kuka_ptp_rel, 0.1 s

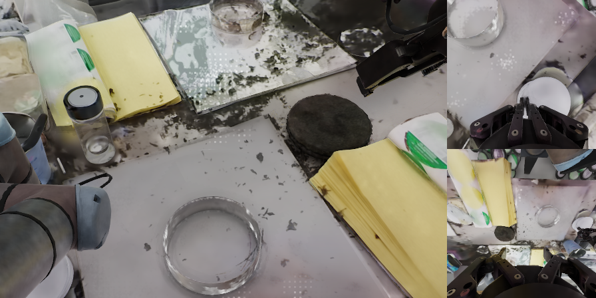R joints 45 -127 110 -95 -69 -42, 374 -330 433, 50 -1 -86, -1 100 -1, 88. L joints 65 -72 110 -127 -90 -65, 544 168 66, -1 1 -100, -65 76 1, 7. Camera 80 16 752, 62 -26 -74, -38 -92 0

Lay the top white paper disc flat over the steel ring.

L: PTP_REL {A1 0.15, A2 -0.33, A3 -0.72, A4 1.05, A5 0.00, A6 0.15}
L: GRIP(0.4)
